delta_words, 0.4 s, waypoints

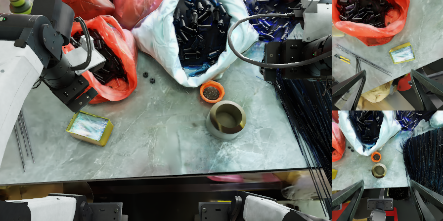R 253 378 279, 1 89 46, 100 -1 1, 98. L -227 483 287, -17 96 22, 72 28 -63, 98. Camera 697, 2 90 43, 100 -2 0

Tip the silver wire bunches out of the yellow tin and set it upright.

L right 15 down 48 near 8 tipnear 11 cw 24 tipleft 15
